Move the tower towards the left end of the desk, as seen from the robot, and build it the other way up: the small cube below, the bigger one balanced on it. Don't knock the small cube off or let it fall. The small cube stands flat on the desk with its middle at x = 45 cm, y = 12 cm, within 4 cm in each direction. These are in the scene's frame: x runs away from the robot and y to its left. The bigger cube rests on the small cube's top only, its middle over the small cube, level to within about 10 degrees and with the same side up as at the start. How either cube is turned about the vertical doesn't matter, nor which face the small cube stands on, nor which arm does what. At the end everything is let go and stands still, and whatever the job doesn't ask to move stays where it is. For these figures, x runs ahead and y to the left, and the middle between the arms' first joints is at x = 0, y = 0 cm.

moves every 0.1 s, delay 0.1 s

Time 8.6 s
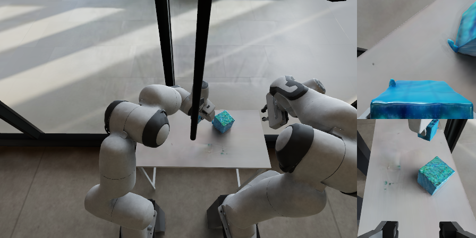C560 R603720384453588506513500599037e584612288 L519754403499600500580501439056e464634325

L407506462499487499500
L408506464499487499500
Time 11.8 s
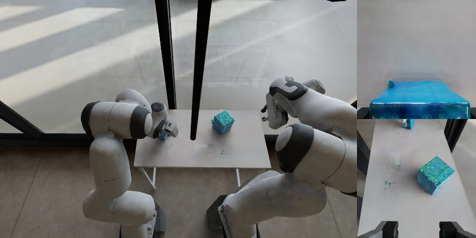C560 R603721383453588506513500599037e584612288 L470775387500600499591500457078e450631326

R488520512500501500500 L499435497501500499500
R486526515 L500429495501501499500
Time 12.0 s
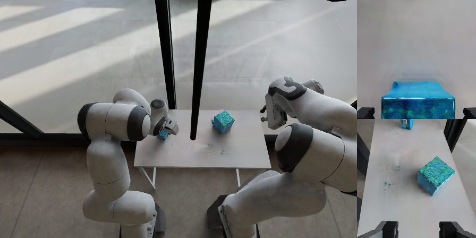C560 R601722384452588506514501599037e583612290 L470767389499600500591500458078e449627321

R484532518500500498500 L520441496502512495495
R484536520 L540455499504522491495
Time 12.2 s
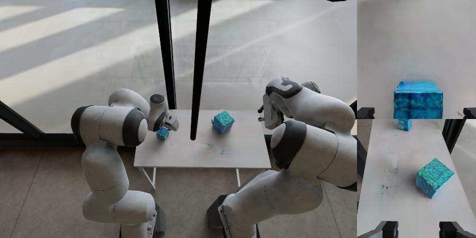C560 R599724385452587507515500599037e581612292 L471760390500600501590500457076e448624317

R483539522500500497500 L561475503505532488492
R484541523 L572491507505537486495
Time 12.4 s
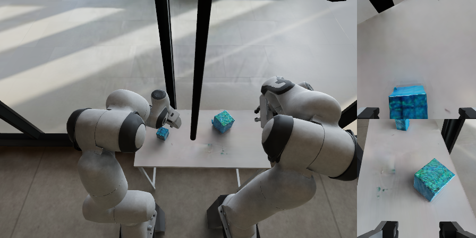C560 R596728387451587507516501599037e577613297 L478753391504600503585498447070e449621313

R485541524500500497500 L577500515506539485495
R486540525500500497500 L579505522507540484496
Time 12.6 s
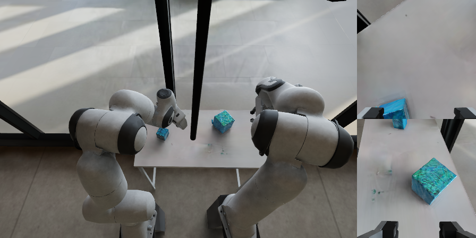C560 R591735389452587507517501599037e570615305 L493750392512599504569494428062e450622314

R488539526 L579509527507540483495
R489538526 L580511529507540482495
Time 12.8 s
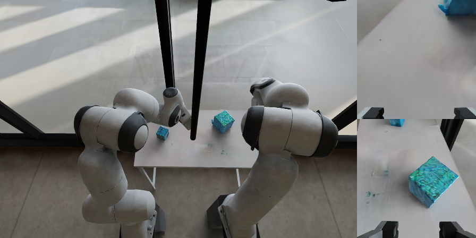C560 R588740392452588507518502598037e566617311 L505750394519598503552493415054e450625318

R490535526 L582511530507540481493
R491533525502499498500 L583511531507540481495
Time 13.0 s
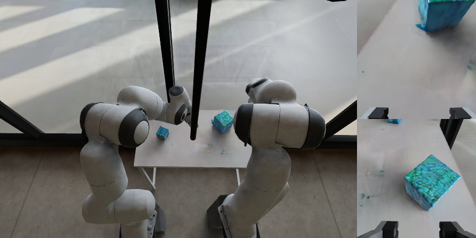C560 R585744394453588507518502598037e562619316 L517751397527596502533493406053e450630324

R493529523 L580510530507539482491
R494526521502500499500 L577510528506538483500
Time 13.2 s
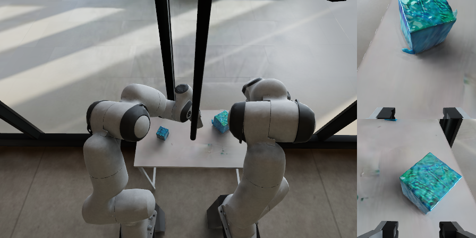C560 R584747395453588507519502598037e560621319 L526752400533594500518494402044e450634329

R496522519 L562509524505531486494
R498518518 L550508521504525488495
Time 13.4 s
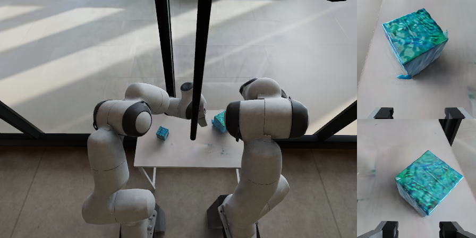C560 R582750397454588507519503598037e558623321 L537752403540592496499496400042e451641335

R500513516503499499500 L531507515502516492500
R502509514503499499500 L518505510501510495500
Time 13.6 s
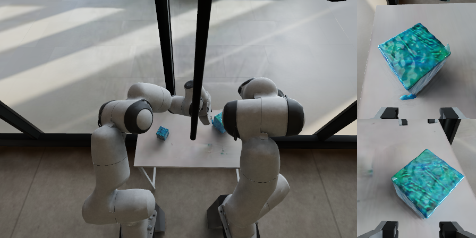C560 R581752398454588507520503598037e557624323 L545753406544589493486499401037e451648340

R503507513503498500500 L509503505501506497500
R503506512503498500500 L505501502501505498500
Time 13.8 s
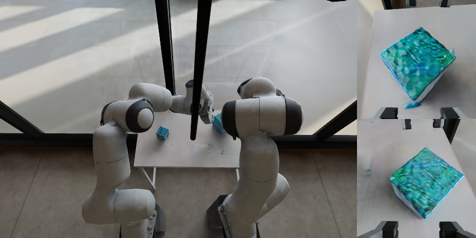C560 R581753398454589507520503598037e557625324 L546754407545589492485499401037e451650341

R502506511503498500500 L504499500501504499500
R502506511503499500500 L504499499501503499500
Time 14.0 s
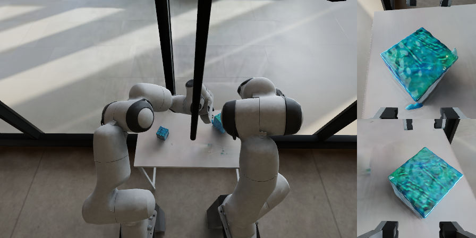C560 R582753399454589507520502598037e557625324 L546754408546589492483499401037e451650341

R501505509 L503499499
R501504506
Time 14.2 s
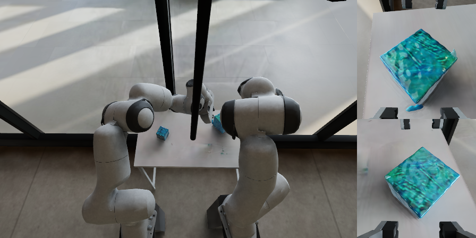C560 R582754400454589509519500598037e556626325 L547754407546588492482500402037e451650342

R500502503
hold
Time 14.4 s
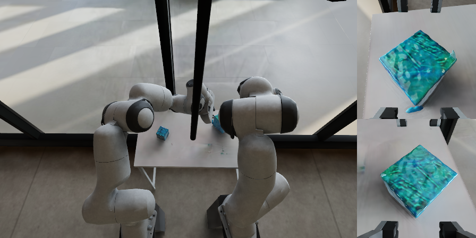C560 R582754401455589509519500598037e555627327 L547754407546588491481500402037e451651342

hold
R498498499
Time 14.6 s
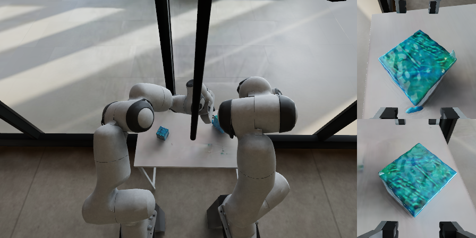C560 R582755401455589509519500598037e555627327 L547754407546588491481500402037e451651342

R498498499
R499498499
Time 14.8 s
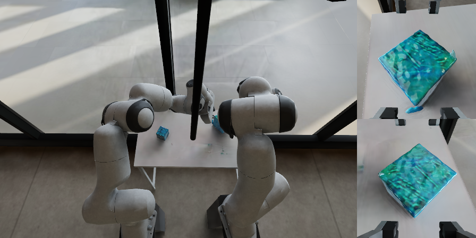C560 R582755401455589509519500598037e555627327 L547754407546588491481500402037e451651342

R500498499
R500498499
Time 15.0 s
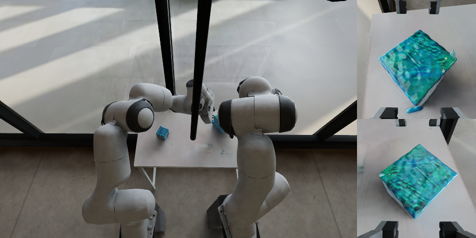C560 R582755401455589508519500598037e555627327 L547754407546588491481500402037e451651342

R500498499
R500498499
R500498499
R499509500 L500511500
R499519500 L500521500
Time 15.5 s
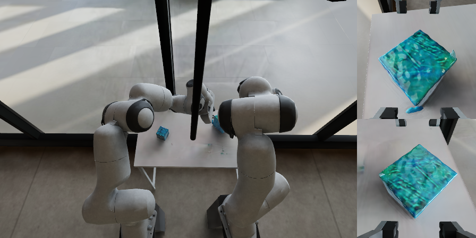C560 R582755401454588509519500598037e555627327 L547754407546588491481500402037e451651342

R498535500 L501536501
R499548500 L502548502
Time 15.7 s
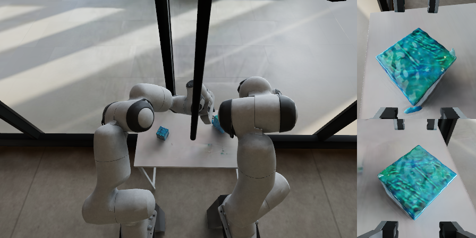C560 R581757401453588510519499598037e555628329 L547757407546588490481499402037e451653343

R495548502 L509545502
R491543505498498497500 L516538502
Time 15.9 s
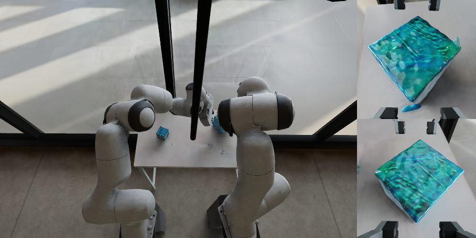C560 R580763400452587510520500598037e555631332 L547765406546588490481498402037e452657345

R489529507499498497500 L520522502
R487517508500499497500 L521510503
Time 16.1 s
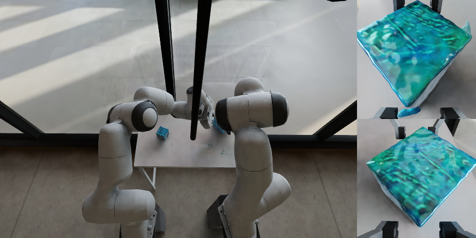C560 R579767400451587509519501598037e554634334 L548768405546588489481498402037e453659346

R488509508500500497500 L519502503
R489505507500500496500 L517500503
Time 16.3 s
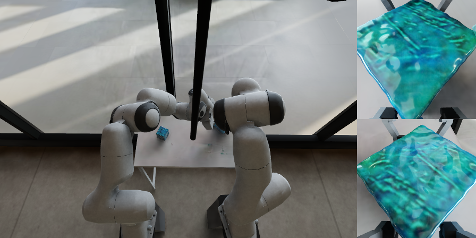C560 R576769401451587508518501598037e553635336 L551770406547588489481498402037e455661346

R490505506500500496500 L515500500
R490505505500500497500 L514501498
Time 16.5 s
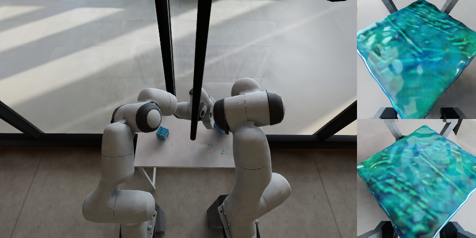C560 R576769401451587508518501598038e553635336 L552770407546588491481500402037e456662346

R490505505500500497500 L512501497
R490505505500500497500 L512501496
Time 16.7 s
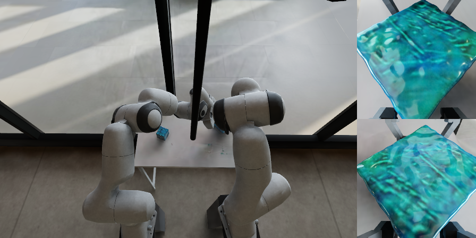C560 R576769402452587508518501598038e553635336 L552770407546588491481500402037e457662346

R490505505500500497500 L512501496
R490505505500500497500 L512501496
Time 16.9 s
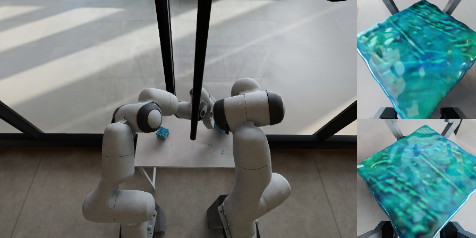C560 R576769402452587508518501598039e553635336 L552770407546588491481500402037e457662346

R490504504 L511501495
R490504504 L510501494
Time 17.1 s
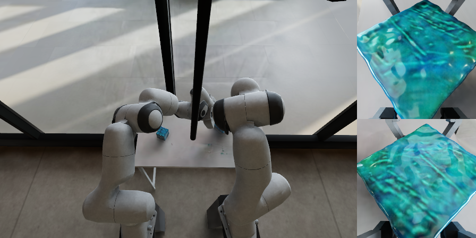C560 R576769402453588509518500598039e553635336 L553770408546589492482500402038e457662346

R490503503 L509501493
R490503503 L509501493
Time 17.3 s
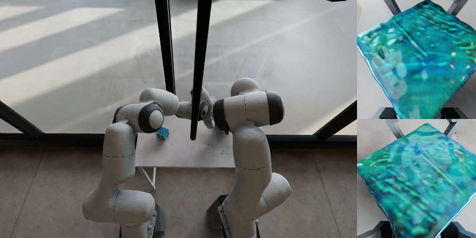C560 R576769402453588509518500598040e553635336 L553770408546589492482500402038e458662346

R490503503 L509501493
R490503503 L508501493
R490503503 L508501493
R490503503 L508501493
R490503503 L508501493
R490503503 L508501493
R490503503 L508501493
R488495502 L504492492
R486486501 L500484492
R480469500 L494467491
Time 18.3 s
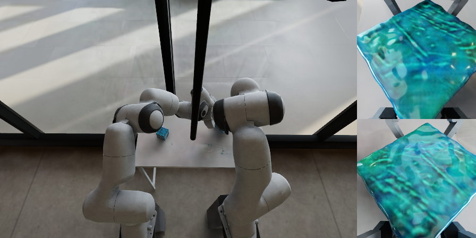C560 R576769402453588509518500598040e552635335 L553770408546589492482500402038e458662346

R474453499 L487450489
R464438495 L477437485
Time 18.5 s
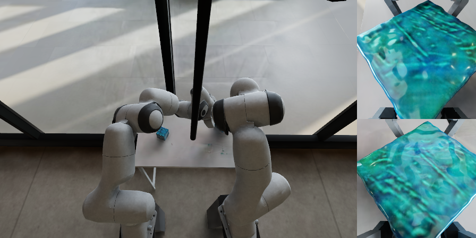C560 R575766403455589509518499598040e552633333 L552766409546588493483502401038e456660345

R455430491 L467430480
R442435485 L454435474497502501500
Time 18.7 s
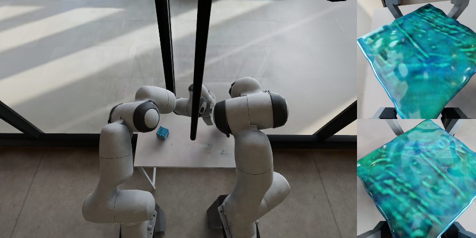C560 R572758404456589509517499598040e553628328 L549758410547588494483503401038e452654343

R433442480 L445443470497502501500
R423458476 L435460466497502501500
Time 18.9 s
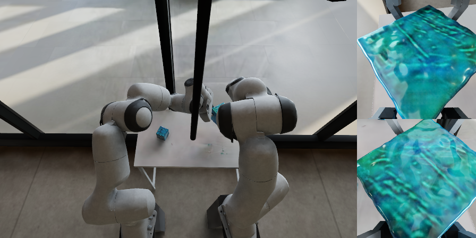C560 R565749404456589509518499598040e554623320 L542749410547588494484502401039e446648340

R418471474 L429474464497502501500
R414482473 L426486462497502501500
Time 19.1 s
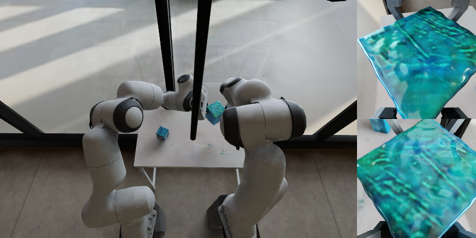C560 R555745402455589510518498598040e555620314 L532744408547588494483502401039e440642336

R414488473 L425492463497502501500
R414491474 L425494464498502500500
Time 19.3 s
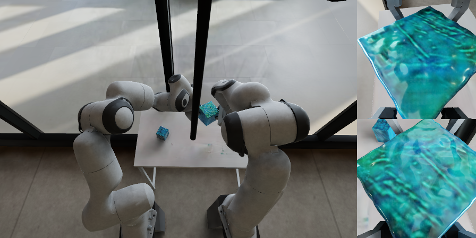C560 R543744399455589509518499598040e554618311 L520743405546588493483501401039e433637332

R415491476 L426494465
R416491477 L427494466
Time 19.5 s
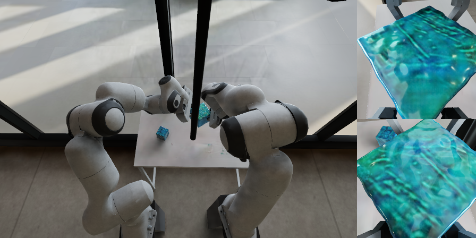C560 R534744397455589509518499598040e553618309 L511743404547588493483501401039e429635328

R417492478 L428494467
R417492478 L429494467
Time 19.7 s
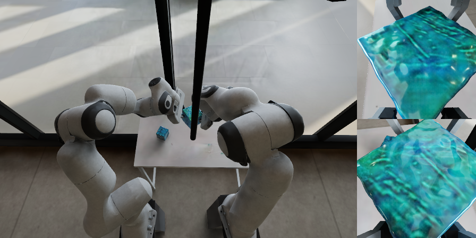C560 R520743394455589509518499598040e550618307 L497743400547588493483502402039e422632322

R418492480 L429495468
R418492482 L429495470
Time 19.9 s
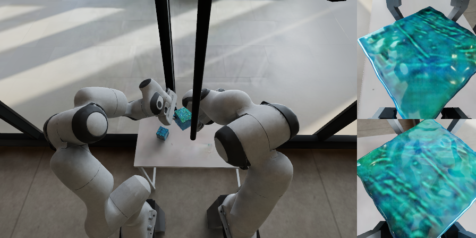C560 R509743391455589509518500598040e548618306 L486742398547588493482502402039e418629317

R417494484 L429496471
R424504487 L436504472
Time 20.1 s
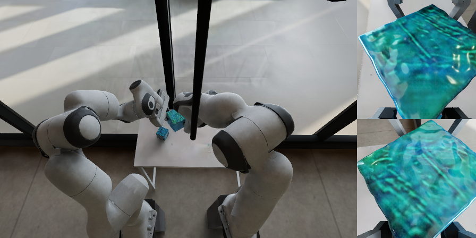C560 R500742389454588508518500598040e546618305 L477742396547588493482502402039e415628313

R431514490 L443512473e479496475
R449523494 L461519475e477504487
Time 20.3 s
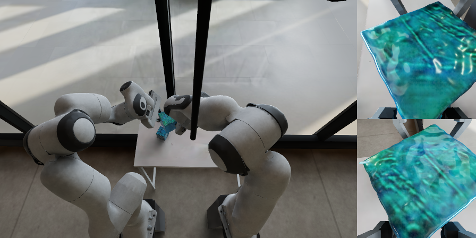C560 R489741386453588508517500599040e542619305 L466742394546588494482502402039e412626309

R464528499 L476523478
R479521504 L491517483498501498500
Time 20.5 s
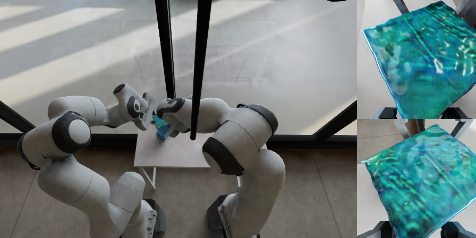C560 R482744384453588507517501598040e538621306 L459745392545589494483502402039e410626307

R488513507 L500512487498501498500
R492504508 L503508489
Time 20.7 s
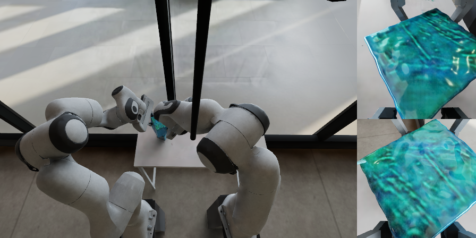C560 R480749383454589507519502598040e535623307 L457747391545589492482501402039e407628307

R492498507 L502506490
R492496506 L502505490
